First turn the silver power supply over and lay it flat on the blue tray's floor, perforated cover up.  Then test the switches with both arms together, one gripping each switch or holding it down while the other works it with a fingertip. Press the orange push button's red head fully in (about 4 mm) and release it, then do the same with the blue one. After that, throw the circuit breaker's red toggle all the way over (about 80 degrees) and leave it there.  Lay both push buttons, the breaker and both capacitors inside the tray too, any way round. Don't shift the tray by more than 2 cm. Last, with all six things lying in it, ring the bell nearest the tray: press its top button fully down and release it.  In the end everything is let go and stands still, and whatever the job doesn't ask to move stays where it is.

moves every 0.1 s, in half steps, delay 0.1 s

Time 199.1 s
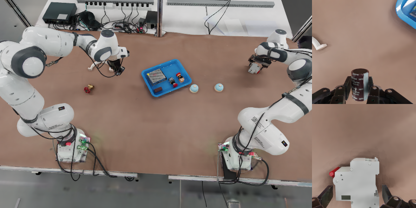C564 R700796477501600499413501549083e681681370 L436764440498600501584502446029e369636365

R500504500 L687522505496536496490
L687524507496536496490
R496496498 L689526509498534496490
R494494498 L689526509498534498490
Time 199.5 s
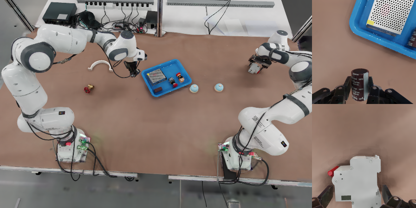C564 R701797478499600500414499551083e683684369 L463763436499600500572501430029e375643376

R496494498 L689528509500534500490
R500496498e508504494 L691530511500534500490
R502498496e510506493 L691532513500536500490
L679552516500534500490
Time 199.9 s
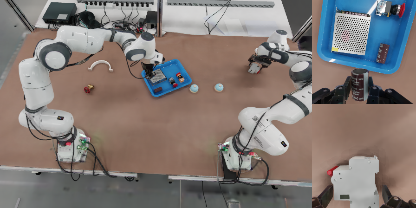C564 R700796478500600500413500550083e683684369 L491762431500600500559500419029e388654385

L667570520500534500490
R500506498 L632612526502528502490
R500506498 L602644532502522502490
R498504500 L560666537502514502490
